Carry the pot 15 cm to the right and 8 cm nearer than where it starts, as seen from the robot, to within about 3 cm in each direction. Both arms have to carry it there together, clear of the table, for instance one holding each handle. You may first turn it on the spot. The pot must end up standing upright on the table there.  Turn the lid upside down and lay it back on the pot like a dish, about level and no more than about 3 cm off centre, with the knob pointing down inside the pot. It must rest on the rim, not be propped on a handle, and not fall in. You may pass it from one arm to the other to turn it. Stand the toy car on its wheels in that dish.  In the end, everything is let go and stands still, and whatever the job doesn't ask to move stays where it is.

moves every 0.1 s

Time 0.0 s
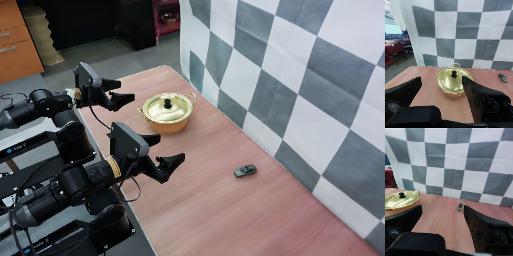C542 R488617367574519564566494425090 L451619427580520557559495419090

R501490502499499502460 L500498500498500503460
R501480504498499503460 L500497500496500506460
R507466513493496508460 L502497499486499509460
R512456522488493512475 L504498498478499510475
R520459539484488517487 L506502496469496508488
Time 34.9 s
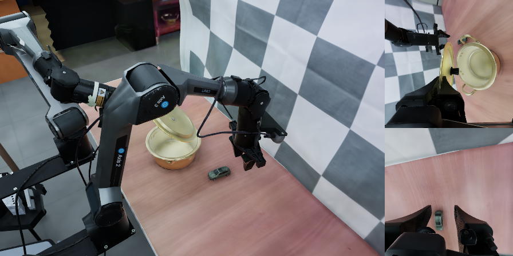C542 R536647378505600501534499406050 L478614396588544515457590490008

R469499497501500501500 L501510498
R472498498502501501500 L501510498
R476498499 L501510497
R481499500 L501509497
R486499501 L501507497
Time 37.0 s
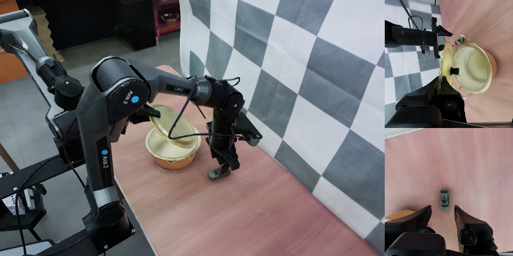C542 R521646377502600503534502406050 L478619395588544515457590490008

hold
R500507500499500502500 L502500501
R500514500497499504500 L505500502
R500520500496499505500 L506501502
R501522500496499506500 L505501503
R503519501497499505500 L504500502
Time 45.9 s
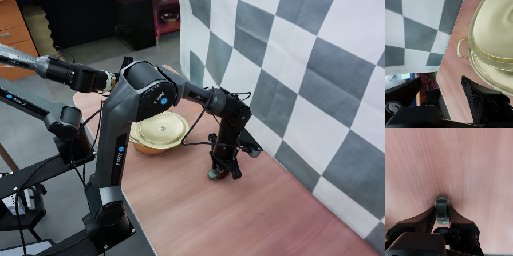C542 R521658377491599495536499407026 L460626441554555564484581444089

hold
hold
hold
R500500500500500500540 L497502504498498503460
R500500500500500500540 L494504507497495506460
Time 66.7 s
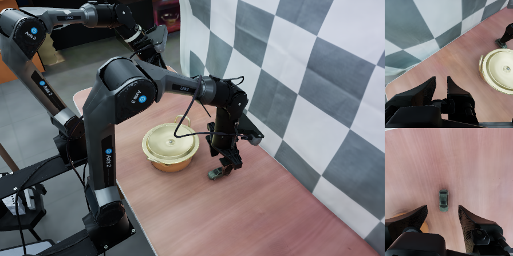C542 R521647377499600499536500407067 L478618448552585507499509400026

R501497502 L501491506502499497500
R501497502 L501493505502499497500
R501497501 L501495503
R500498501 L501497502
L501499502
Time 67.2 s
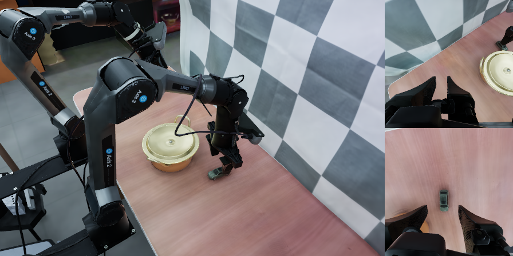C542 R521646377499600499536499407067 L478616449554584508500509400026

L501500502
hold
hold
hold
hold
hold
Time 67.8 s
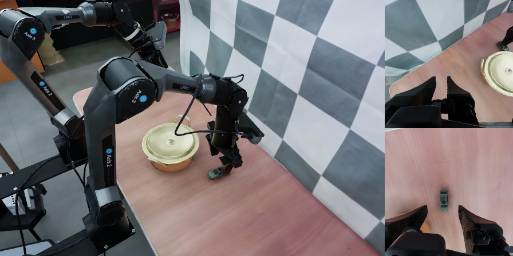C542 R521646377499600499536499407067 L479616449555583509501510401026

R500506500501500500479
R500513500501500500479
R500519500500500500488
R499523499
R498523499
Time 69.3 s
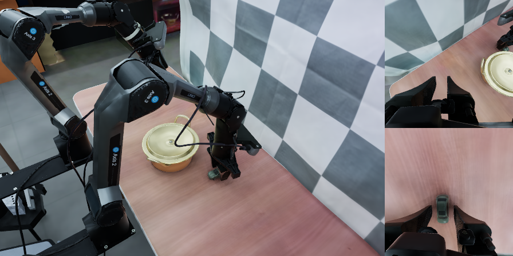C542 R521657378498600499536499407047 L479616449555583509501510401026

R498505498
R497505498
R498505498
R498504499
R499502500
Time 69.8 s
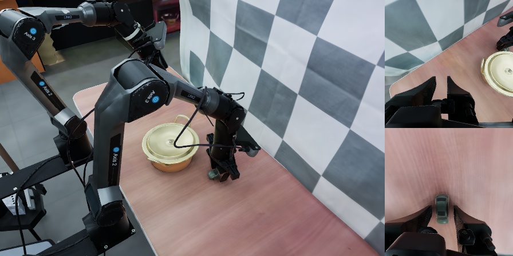C542 R521658377498600498536499407047 L479616449555583509501510401026

hold
hold
R500500500500499500460
R500500500500499500460
R500500500500500500467
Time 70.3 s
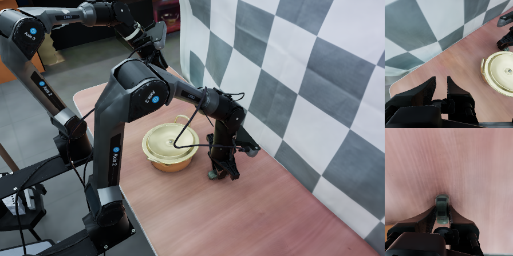C542 R521658377498600498536499407026 L479616449555583509501510401026

R500500500500500500475
R500500500500500500475
R500500500500500500475
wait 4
R500491500501500499490
R499481500
R497460502504500495490
R495441503507500491490
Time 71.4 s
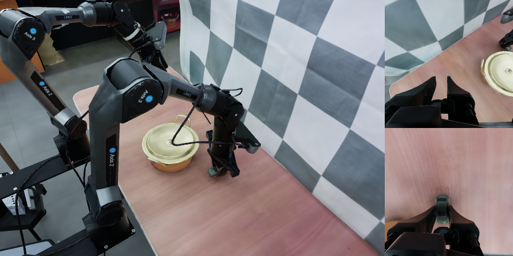C542 R521652377502600501536500407026 L479616449555583509501510401026

R489434508509500489490
R482437511509500490490
R470458515507500494490
R462476517504500498490
R458489518
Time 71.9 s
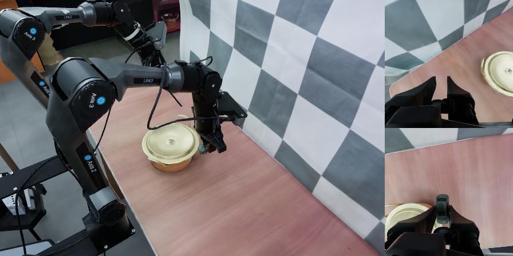C542 R511634383512599509538504408026 L479616449555583509501510401026

R458494519502501502490
R459496518
R459497517
R469497512500502501490
R472498511500502501490
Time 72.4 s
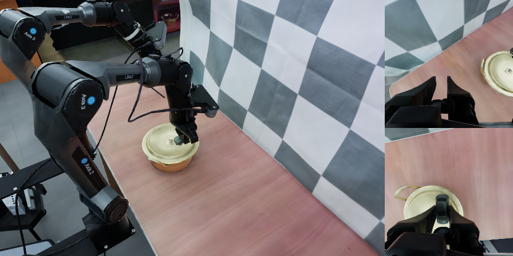C542 R496634390510599510538505408026 L479616449555583509501510401026

R473499511500501502490
R474500510
R477500508
R485498504
R490502502500501501490
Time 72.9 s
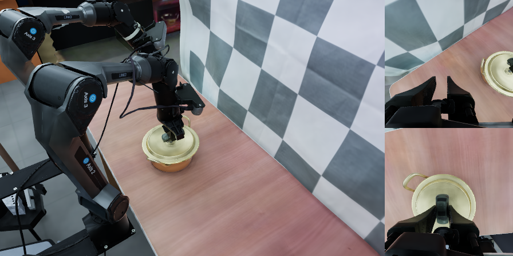C542 R487635394508599509537505407026 L479616449555583509501510401026

R494505502500501502490
R495506502
R495507503500500502490
R495507503
R496507503499501503490
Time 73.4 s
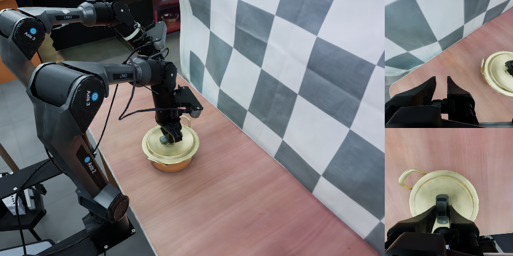C542 R486637394507599508538505407026 L479616449555583509501510401026

R497508503
R498507502
R499504502
R499502502
R499501502
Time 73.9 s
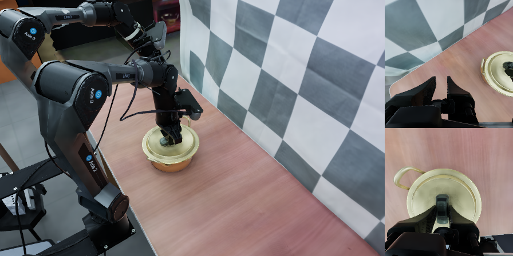C542 R485639394506600507537505407026 L479616449555583509501510401026

R499501502
R498501501
R498501501
hold
R499500501500500501516
R499500500500500501516
R499500500500500501514
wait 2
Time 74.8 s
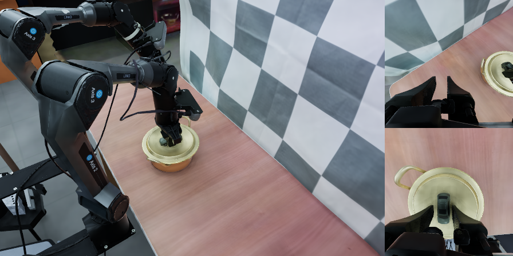C542 R485640395504600508536506407040 L479616449555583509501510401026

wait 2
R501497500
R501494500
R502485500501500499500
R504477501502500498500
R511463503508502495500
R517453504513504492500
R524446505518506488500
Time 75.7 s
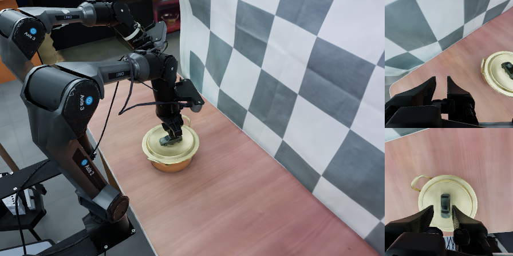C542 R487632395508599513535510407040 L479616449555583509501510401026

R527444506520507486500
R523454505517506488500
R520463505514504490500
R514477504509503493500
R509485503506501495500
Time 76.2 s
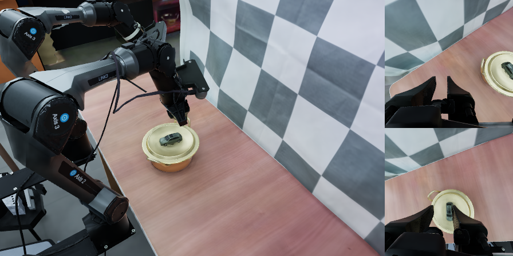C542 R494617396520593530530523408040 L479616449555583509501510401026

R506490503504501497500
R505491502503500497500
R505492502503500498500
R505492502503500498500
R504493502502500498500
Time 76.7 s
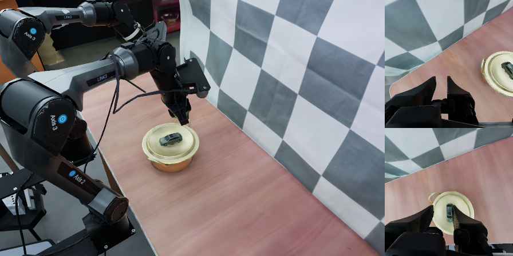C542 R495616396522592532530525408040 L479616449555583509501510401026

R502495502
R501497501
hold
hold
hold
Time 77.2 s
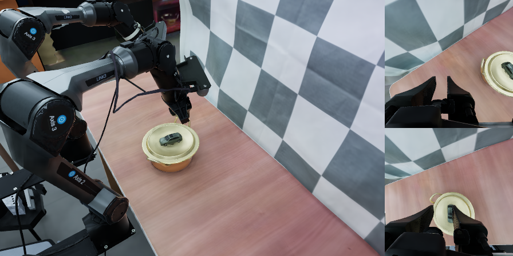C542 R495614397523592533530526408040 L479616449555583509501510401026

hold
hold
hold
hold
hold
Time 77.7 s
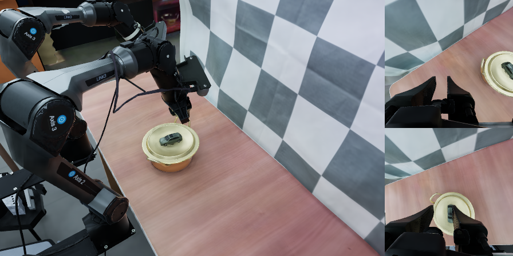C542 R495614397523592533530526408040 L479616449555583509501510401026

hold
hold
hold
hold
hold
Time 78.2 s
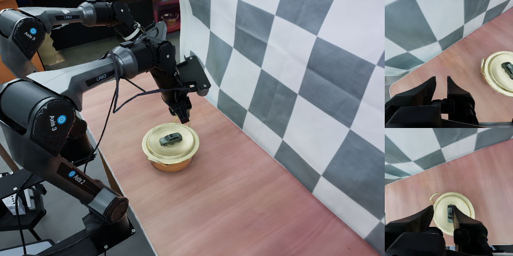C542 R495614397523592533530526408040 L479616449555583509501510401026

done
